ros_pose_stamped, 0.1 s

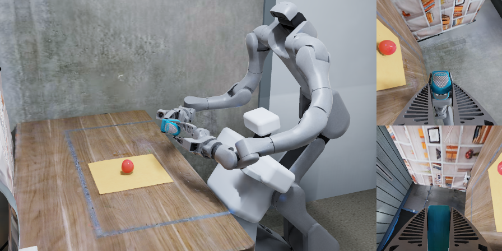R 545 -13 201, 55 82 18, 24 4 -97, 53. L 518 63 198, 31 -95 3, -24 -5 97, 48. Camera 1064 1685 845, -32 -88 -34, -94 34 0
right_pose: {position: {x: 0.5454, y: -0.0134, z: 0.2013}, orientation: {x: -0.628, y: 0.133, z: -0.289, w: 0.710}}
right_gripper: {position: 0.0532}
left_pose: {position: {x: 0.5176, y: 0.0626, z: 0.1976}, orientation: {x: 0.695, y: 0.023, z: 0.199, w: 0.690}}
left_gripper: {position: 0.0481}

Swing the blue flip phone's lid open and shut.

right_pose: {position: {x: 0.5450, y: -0.0134, z: 0.2001}, orientation: {x: -0.629, y: 0.133, z: -0.288, w: 0.710}}
right_gripper: {position: 0.0417}
left_pose: {position: {x: 0.5035, y: 0.0458, z: 0.1926}, orientation: {x: 0.694, y: 0.023, z: 0.199, w: 0.691}}
left_gripper: {position: 0.0452}
